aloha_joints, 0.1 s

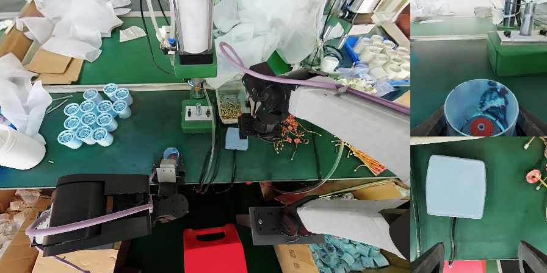R joints 21 86 58 -58 2 21, 246 -219 116, 8 0 -100, 0 -100 0, 60. L joints -82 134 29 75 -78 -29, 204 46 38, 99 -4 -10, -4 -100 0, 51. Camera 21 -61 604, 42 -2 -91, -2 -100 1
[-1.426, 2.337, 0.502, 1.313, -1.363, -0.511, 0.57, 0.372, 1.493, 1.009, -1.011, 0.033, 0.373, 0.67]

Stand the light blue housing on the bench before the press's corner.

[-1.426, 2.338, 0.499, 1.305, -1.366, -0.514, 0.45, 0.372, 1.493, 1.009, -1.011, 0.033, 0.373, 0.67]
